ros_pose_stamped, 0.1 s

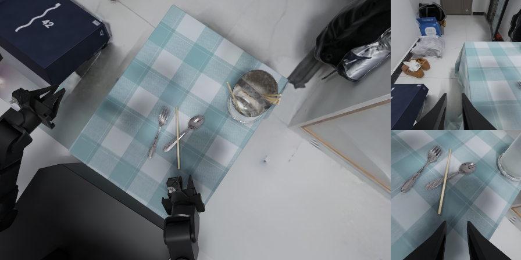R 415 -194 108, 62 34 -71, 63 -75 20, 26. L 443 220 174, 93 -2 -37, -3 -100 0, 19. Camera 486 -180 936, 8 5 -100, 53 -85 0
right_pose: {position: {x: 0.4150, y: -0.1935, z: 0.1080}, orientation: {x: -0.854, y: -0.353, z: -0.380, w: 0.040}}
right_gripper: {position: 0.0256}
left_pose: {position: {x: 0.4426, y: 0.2205, z: 0.1743}, orientation: {x: 0.826, y: -0.011, z: 0.563, w: 0.007}}
left_gripper: {position: 0.0192}

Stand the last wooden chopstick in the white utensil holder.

right_pose: {position: {x: 0.3898, y: -0.1837, z: 0.0759}, orientation: {x: -0.877, y: -0.281, z: -0.375, w: 0.105}}
right_gripper: {position: 0.0257}
left_pose: {position: {x: 0.4426, y: 0.2203, z: 0.1745}, orientation: {x: 0.826, y: -0.011, z: 0.564, w: 0.007}}
left_gripper: {position: 0.0195}
